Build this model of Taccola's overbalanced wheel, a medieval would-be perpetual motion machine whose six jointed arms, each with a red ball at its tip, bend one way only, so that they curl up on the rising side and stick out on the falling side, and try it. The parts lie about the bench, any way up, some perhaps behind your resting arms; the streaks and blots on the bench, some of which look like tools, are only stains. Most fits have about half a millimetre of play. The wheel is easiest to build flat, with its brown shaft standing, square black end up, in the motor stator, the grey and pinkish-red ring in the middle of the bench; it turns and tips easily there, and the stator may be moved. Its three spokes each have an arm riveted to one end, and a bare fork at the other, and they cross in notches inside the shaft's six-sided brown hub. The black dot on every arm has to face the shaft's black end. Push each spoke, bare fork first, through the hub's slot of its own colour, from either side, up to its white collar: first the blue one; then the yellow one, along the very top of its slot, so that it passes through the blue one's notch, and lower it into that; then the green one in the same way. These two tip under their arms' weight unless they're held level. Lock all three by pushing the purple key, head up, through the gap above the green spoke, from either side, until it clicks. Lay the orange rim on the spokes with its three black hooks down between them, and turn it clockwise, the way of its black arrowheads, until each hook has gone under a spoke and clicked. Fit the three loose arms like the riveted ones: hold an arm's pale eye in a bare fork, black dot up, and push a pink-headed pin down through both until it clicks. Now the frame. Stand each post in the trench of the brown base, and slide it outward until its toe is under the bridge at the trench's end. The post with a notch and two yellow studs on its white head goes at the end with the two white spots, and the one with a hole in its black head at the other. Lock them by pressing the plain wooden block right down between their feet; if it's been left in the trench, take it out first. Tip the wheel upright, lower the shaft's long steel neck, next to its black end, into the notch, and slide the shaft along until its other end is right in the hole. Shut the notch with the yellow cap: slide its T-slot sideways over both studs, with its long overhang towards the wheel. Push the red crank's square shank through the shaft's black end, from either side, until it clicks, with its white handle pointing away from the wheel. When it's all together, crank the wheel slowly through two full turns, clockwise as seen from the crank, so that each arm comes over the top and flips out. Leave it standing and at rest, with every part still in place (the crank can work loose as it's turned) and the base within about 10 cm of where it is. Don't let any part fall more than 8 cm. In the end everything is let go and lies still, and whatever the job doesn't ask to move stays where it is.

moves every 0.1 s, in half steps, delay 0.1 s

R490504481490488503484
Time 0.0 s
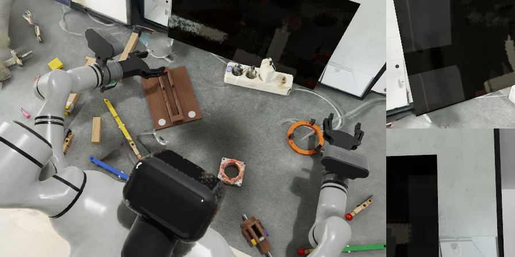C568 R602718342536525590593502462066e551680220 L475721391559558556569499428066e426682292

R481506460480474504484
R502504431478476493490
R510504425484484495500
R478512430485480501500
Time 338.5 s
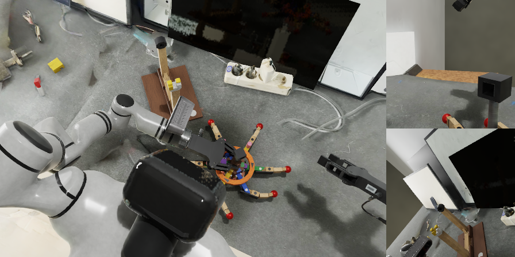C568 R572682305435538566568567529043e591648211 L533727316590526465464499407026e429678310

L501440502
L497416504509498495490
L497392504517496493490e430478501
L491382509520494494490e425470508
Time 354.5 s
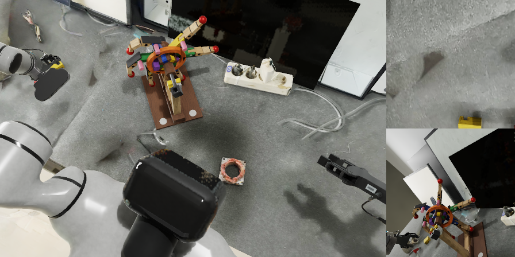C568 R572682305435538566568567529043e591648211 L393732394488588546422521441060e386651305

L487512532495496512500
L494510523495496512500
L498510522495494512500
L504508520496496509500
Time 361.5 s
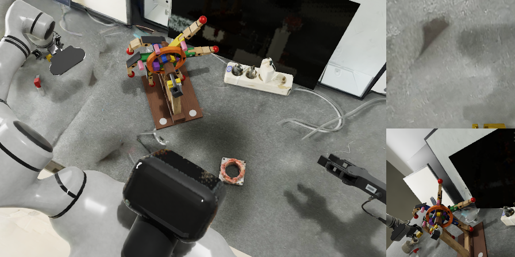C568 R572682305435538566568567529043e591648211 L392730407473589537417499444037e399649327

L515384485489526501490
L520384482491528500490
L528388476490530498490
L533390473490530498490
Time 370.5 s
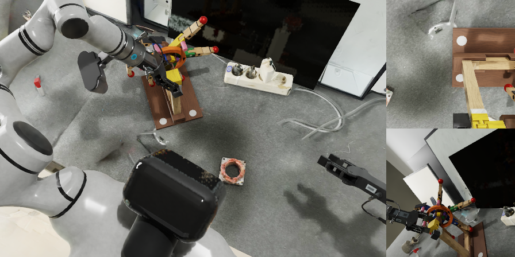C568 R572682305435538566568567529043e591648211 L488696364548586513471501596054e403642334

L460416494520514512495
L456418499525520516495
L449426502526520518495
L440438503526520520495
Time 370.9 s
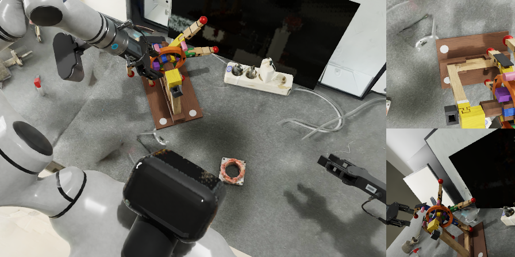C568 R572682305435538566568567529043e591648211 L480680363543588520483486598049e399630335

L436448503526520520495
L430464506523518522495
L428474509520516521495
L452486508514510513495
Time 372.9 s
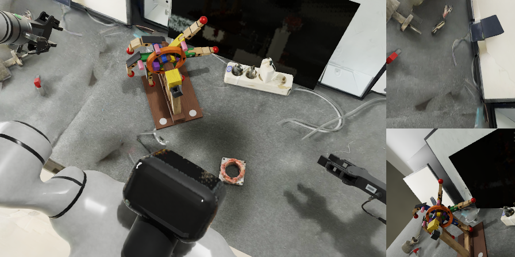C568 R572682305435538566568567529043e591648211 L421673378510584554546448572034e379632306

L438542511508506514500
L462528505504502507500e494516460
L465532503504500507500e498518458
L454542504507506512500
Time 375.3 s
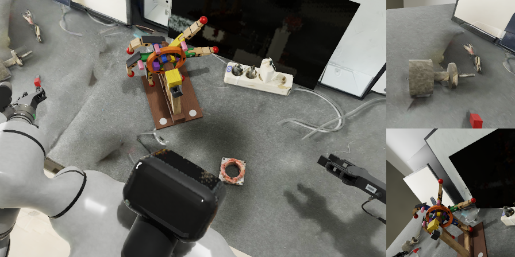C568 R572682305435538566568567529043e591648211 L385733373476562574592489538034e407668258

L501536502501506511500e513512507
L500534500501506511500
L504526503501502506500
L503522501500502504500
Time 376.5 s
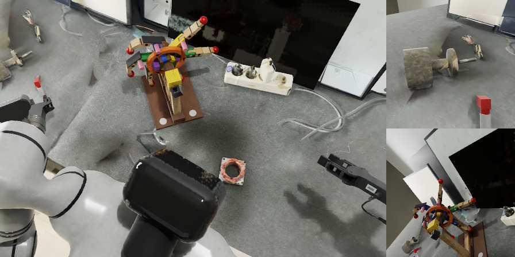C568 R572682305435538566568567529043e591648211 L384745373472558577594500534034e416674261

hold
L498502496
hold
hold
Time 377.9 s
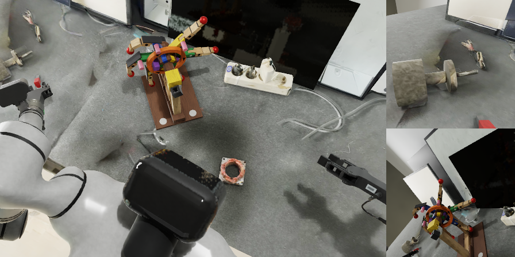C568 R572682305435538566568567529043e591648211 L381746385472559576594501534034e409675273

L502504512e491498514
L499508512e490498515
L494506514
L497506515
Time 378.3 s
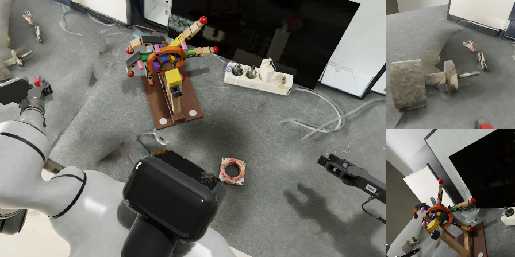C568 R572682305435538566568567529043e591648211 L380747388472559576594500535034e409675276

L499506514
L500502509502500499467
L500498504502502499467
L501500502499500498480
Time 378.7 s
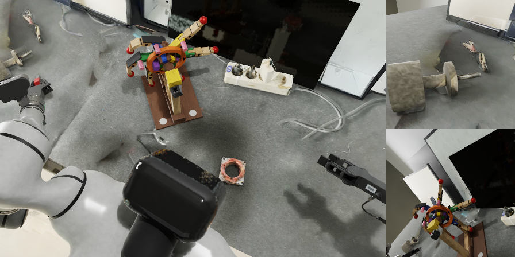C568 R572682305435538566568567529043e591648211 L380748390472558576594500534017e409675278

L500500500499500498487
L500500500500500500487
L500502500500500500487
hold
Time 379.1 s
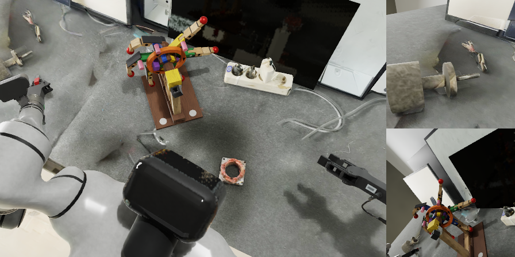C568 R572682305435538566568567529043e591648211 L380748390473558576594500534014e408675278

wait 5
L500474500
L500448500
L497412499496500497490
L499396494490500494490
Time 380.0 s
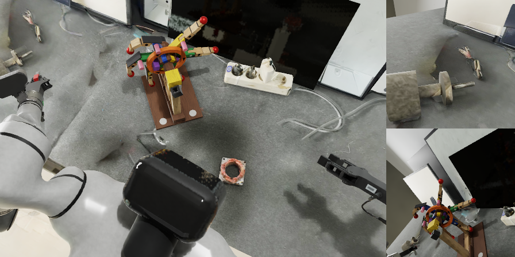C568 R572682305435538566568567529043e591648211 L382741390474560576594498534014e403671277

L505386493490502494490
L511390487488504495490
L528396485488504495490
L533396485488504495490
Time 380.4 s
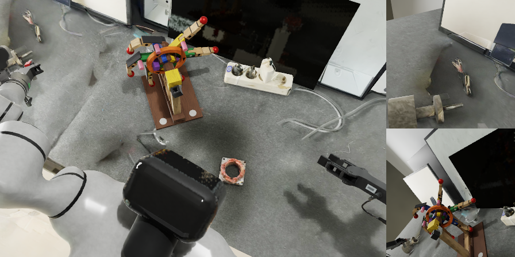C568 R572682305435538566568567529043e591648211 L385719388479567572594495533014e386655278

L546402484486506494490
L549404485485506492490
L560406497485506492490
L560408506485506492490
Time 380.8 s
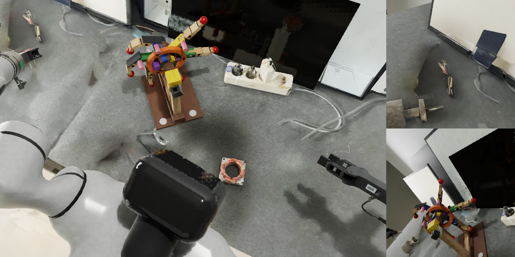C568 R572682305435538566568567529043e591648211 L395699385485575565595492531014e378638287

L573412504485508492490
L579418494485506492490
L586428483487506493490
L587434476487506493490
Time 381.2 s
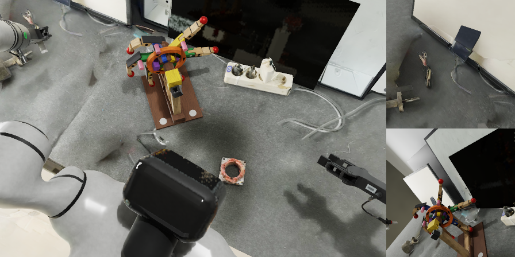C568 R572682305435538566568567529043e591648211 L410682384493583556595488530014e377622302

L578452472488508495490
L566462476493506495490
L563470473493504495490
L540480485e516462521
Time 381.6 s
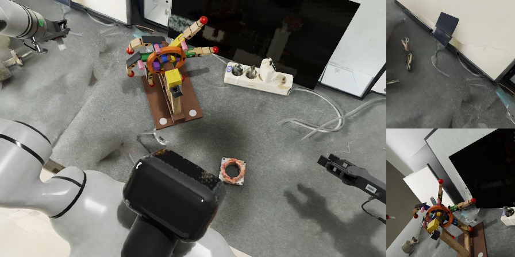C568 R572682305435538566568567529043e591648211 L425673379499587549594485529014e381612313

L539484484496504500490e518462520
L552486470492502498490
L564480468493506495490
L540486481496506497490
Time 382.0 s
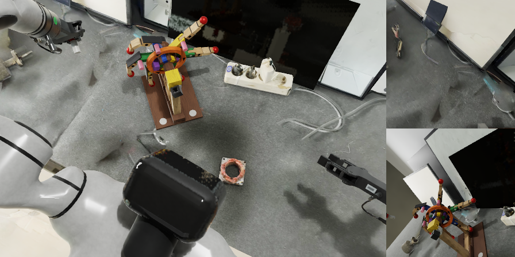C568 R572682305435538566568567529043e591648211 L436670374502589545594483529014e385605318

L539492479495504498490
L551496468491502496490
L566490467492504493490
L542492482496504497490
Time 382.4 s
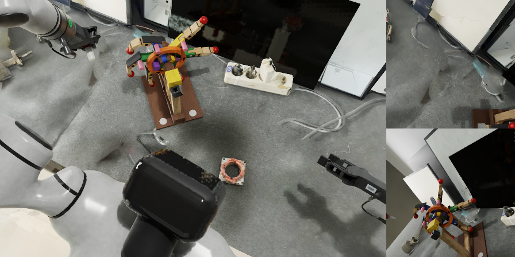C568 R572682305435538566568567529043e591648211 L445669368506592539594482528014e389599322

L544492485495504496490
L558496478492504493490
L572494473491506491490
L548494483494504494490
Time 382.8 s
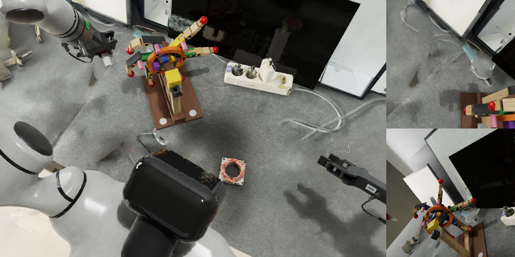C568 R572682305435538566568567529043e591648211 L455669363509594533594480528014e395596327

L549502485494504494490
L560510481490504494490
L575508478488506490490
L547502486493504495490e527506522
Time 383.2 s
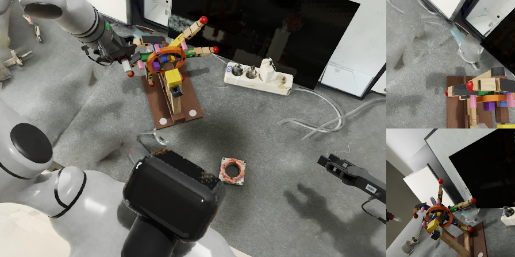C568 R572682305435538566568567529043e591648211 L466670360514595527593478528014e402597334

L544514488493504495490
L556526486488504490490
L567534480485506490490
L541522487490504494490
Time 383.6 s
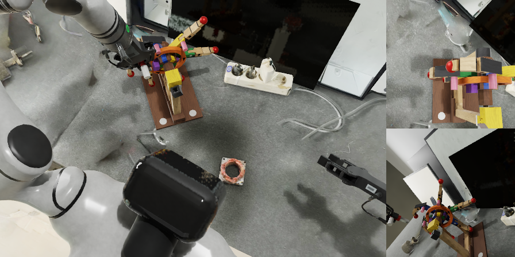C568 R572682305435538566568567529043e591648211 L477674357520596519593475528014e407601339

L532528492492504493490
L528540497492504493490
L524542494490502494490
L520534494491502496490
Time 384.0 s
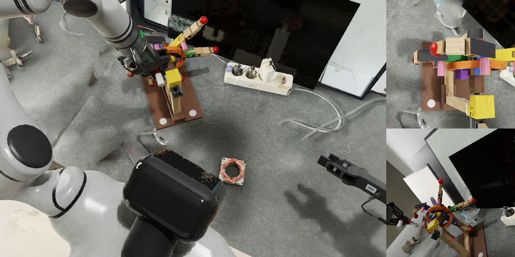C568 R572682305435538566568567529043e591648211 L483680356525596513592473528014e410607343

L516528496494502497490
L512518496
L506516499
L504516500
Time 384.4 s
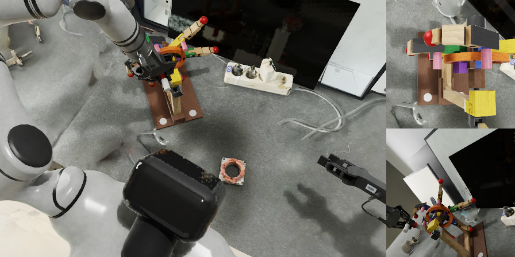C568 R572682305435538566568567529043e591648211 L486685355526596509592472528014e412612344

L504516500
L506514499
L504514500
L504514500
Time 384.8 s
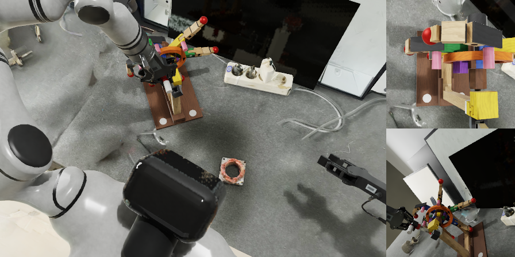C568 R572682305435538566568567529043e591648211 L487688355526596509592472528014e412613344

L502510499
L502504499
hold
hold
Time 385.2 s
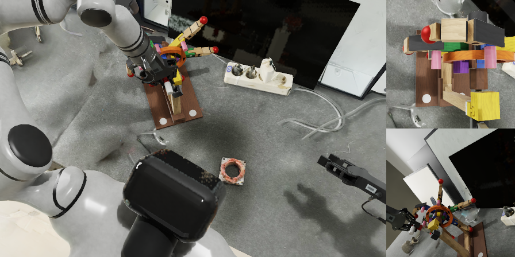C568 R572682305435538566568567529043e591648211 L487690356526596509592472528014e413615345

hold
L504504498497500499490
L505508497
L505512497
L504514498
L502510499
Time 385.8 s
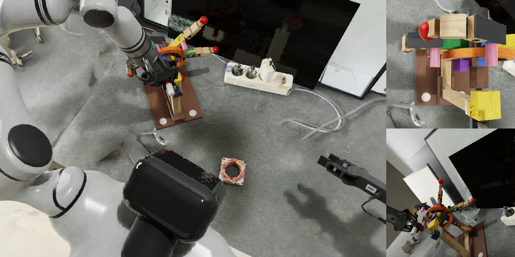C568 R572682305435538566568567529043e591648211 L488691355527596508592472528014e413616345

L502510499
L503512501
L503510501
L503510501
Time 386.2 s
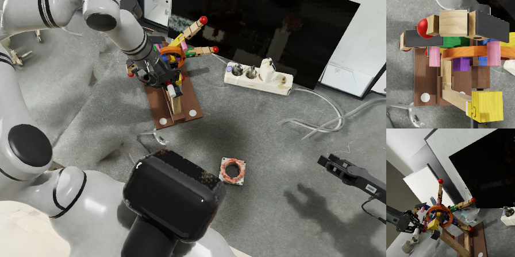C568 R572682305435538566568567529043e591648211 L489693356527596508592472528014e414617345

L502514499
L502510499
L502510499
L503514501
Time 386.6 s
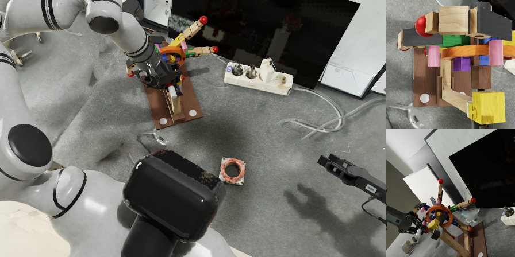C568 R572682305435538566568567529043e591648211 L489695356527596508592472528014e414618346

L503512501
L502510499
L503512501
L500510500
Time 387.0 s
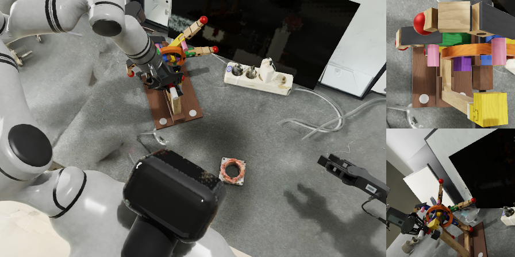C568 R572682305435538566568567529043e591648211 L490697356527596508592472528014e415620346

L502512499
L503514501
L502510499
L500506500
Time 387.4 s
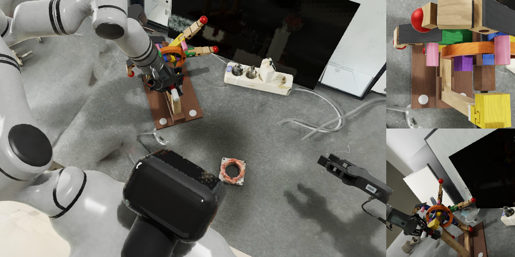C568 R572682305435538566568567529043e591648211 L491699356527596508592472528014e415621346

L496504497
L495504498
L495504498
L495504498
L495504498
L495504498
L495504498
L497504499
L500502500
L499502498500500500514
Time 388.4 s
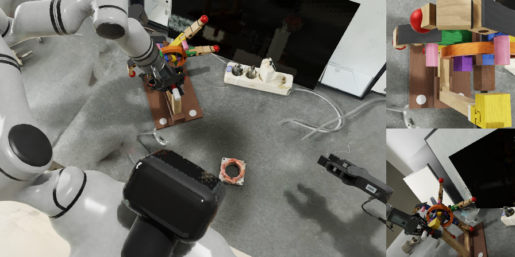C568 R572682305435538566568567529043e591648211 L492699356528596508592471528014e416621346

L497502499500500500510
L497502499500500500507
hold
hold
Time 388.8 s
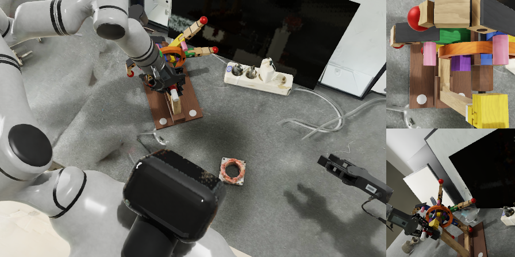C568 R572682305435538566568567529043e591648211 L491700356527596508592471528023e416621346

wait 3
L492474498504500503509
L485450497505500504509
L492458493515498515506
L496482488525496525500
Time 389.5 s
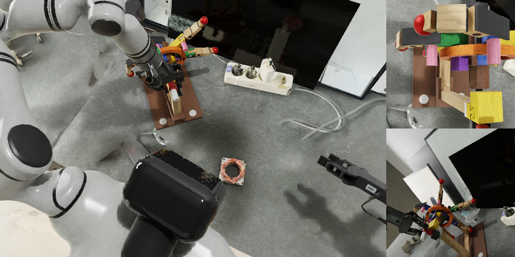C568 R572682305435538566568567529043e591648211 L489694356524596511592474529031e418618346

L511490478529502525500
L515492478526502523500
L514494484517504516500
L512496484514502513500
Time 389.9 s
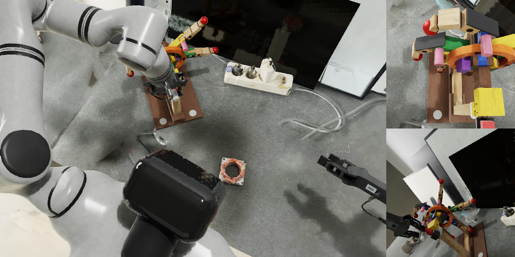C568 R572682305435538566568567529043e591648211 L490693352507596528595485528031e436613350

L506500486513498516500
L509500484513502516500
L509500486511502512500
L507500487517498518500
